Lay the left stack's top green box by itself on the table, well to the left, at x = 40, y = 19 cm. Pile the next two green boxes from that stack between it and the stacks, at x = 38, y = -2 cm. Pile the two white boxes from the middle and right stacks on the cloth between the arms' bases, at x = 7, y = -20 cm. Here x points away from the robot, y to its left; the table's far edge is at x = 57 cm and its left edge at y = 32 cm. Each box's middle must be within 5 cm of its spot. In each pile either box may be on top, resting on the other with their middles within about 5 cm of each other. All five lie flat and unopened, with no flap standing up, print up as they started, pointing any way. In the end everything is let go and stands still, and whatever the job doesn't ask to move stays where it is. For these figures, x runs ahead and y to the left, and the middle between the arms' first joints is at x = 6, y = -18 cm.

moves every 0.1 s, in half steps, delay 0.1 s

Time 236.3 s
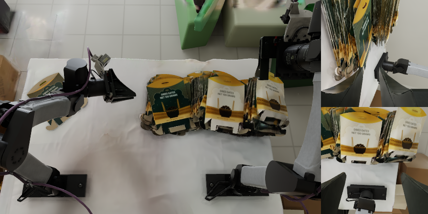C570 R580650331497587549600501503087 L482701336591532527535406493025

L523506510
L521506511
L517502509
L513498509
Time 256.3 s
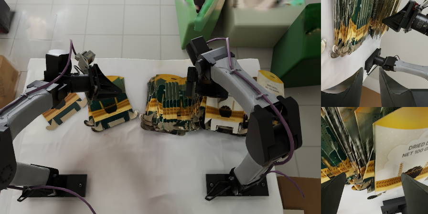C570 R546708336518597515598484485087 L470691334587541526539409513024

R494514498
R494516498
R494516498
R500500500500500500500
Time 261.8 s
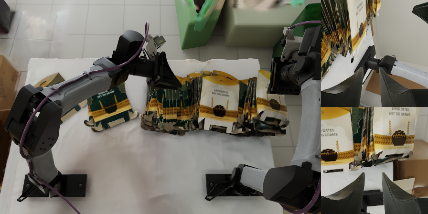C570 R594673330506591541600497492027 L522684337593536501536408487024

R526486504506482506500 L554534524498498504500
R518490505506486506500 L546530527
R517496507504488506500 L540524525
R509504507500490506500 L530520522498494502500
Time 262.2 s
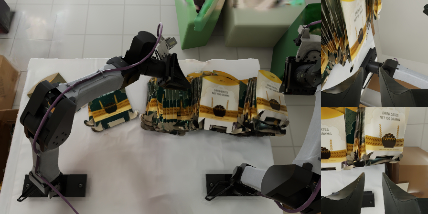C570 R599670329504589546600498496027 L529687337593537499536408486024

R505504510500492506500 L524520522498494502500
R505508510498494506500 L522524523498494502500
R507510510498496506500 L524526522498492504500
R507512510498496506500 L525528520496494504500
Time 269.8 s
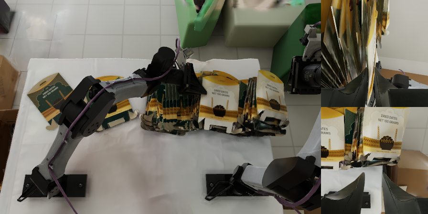C570 R602670330499588547600501500027 L546704341597526497525404485004

L498504500
L498504500
L498504500
L498504500
L498504500
L498504500
L498504500
L498504500
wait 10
L484484495496500498497
L469468488490498495497
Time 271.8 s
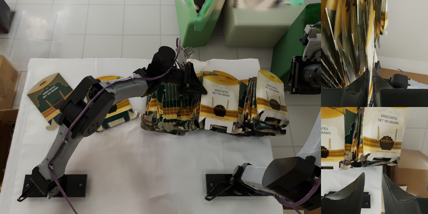C570 R602670330499589547600501500027 L545704340596526497526404485004

L452446477481498489497
L444428474477498486497
L436422468477500486497
L433420461481504485497
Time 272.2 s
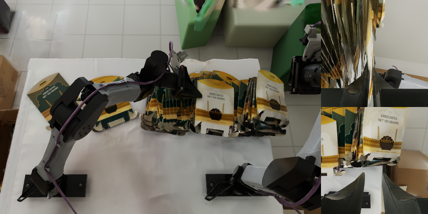C570 R602670330499589547600501500027 L539702336597525498525403494004

L449426463487508485497
L454438451493512484497
L454456441497516486497
L451466435499518490497
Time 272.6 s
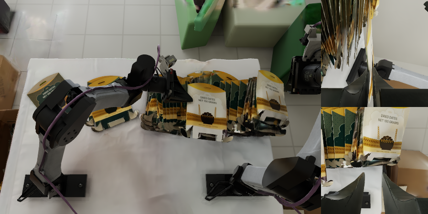C570 R602670330499589547600501500027 L530698329597523497523403502004

L451470433501518490497
L449468431505520488497
L451470431507520487497
L453474429509520487497
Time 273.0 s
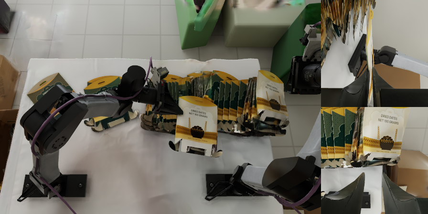C570 R602670330499589547600501500027 L522700318597524492524403505004

L453478427509522487497
L455478429509522487497
L455480425509522491497
L453484423510524495497
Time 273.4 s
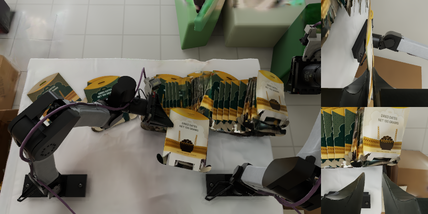C570 R602670330499589547600501500027 L513703306596525486525403504004

L455478427512524495497
L457480427516524497497
L457482423516524499497
L459482423516524499497
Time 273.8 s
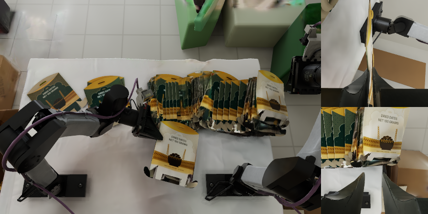C570 R602670330499589547600501500027 L505704297593531481532405503004

L461490429518522499497
L463500434518520497497
L472500448516516495497
L477506459512514493497
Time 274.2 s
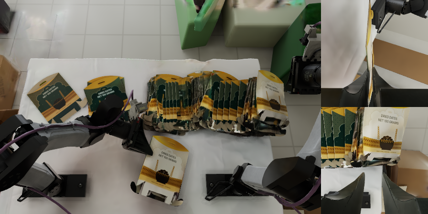C570 R602670330499589547600501500027 L496708284589538475539408497004

L482506467509512491497
L486506469507510491497
L492498474507510489497
L497494480507508489497
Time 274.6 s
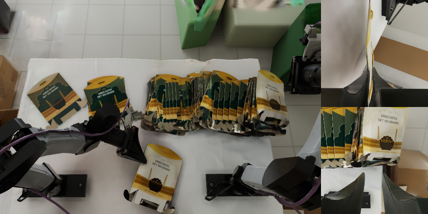C570 R602670330499589547600501500027 L492712280588540474540409495004

L499492484507508489497
L499492486505508490497
L501490488505508488497
L501492488505508488497
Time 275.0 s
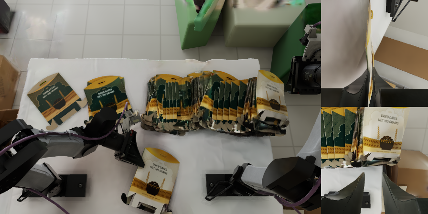C570 R602670330499589547600501500027 L491714277588541474540409493004

L499496486503508490497
L499498486501508492497
L501496488500508494497
L505492492500508494497
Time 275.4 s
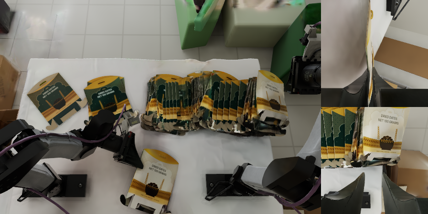C570 R602670330499589547600501500027 L490715276588540475539408492004

L506490494501508492497
L506490494501508492497
L505490492499508492497
L504490494500506494497
L504490494500506494497
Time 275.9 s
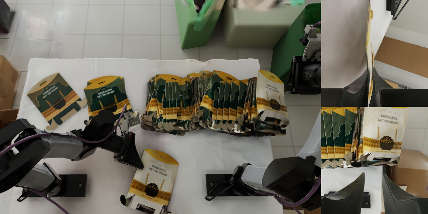C570 R602670330499589547600501500027 L490715276588539474538408491004

L504490496500504496497
L502492498
L502494500
L502496504
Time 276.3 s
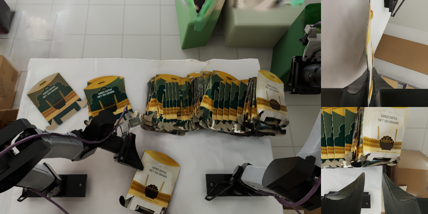C570 R602670330499589547600501500027 L490714275588537472536407491004

L502496504
L502496504
L502496504
L502498504
L502496504
L502496504
L502496504
L502496504
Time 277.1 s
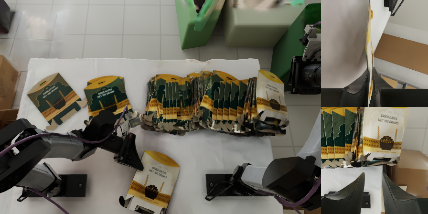C570 R602670330499589547600501500027 L490714275588537472536407491004

L502498504
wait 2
L500500502500500500517
L500500502500500500517
L500500500500500500513
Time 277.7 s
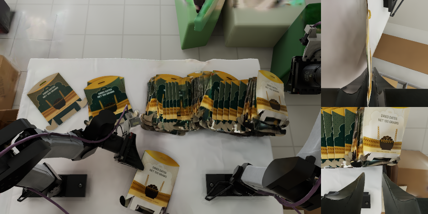C570 R602670330499589547600501500027 L490714275588537472536407491013

hold
hold
hold
R498502502498502494500 L496516500
R494504504497502490500 L492530503
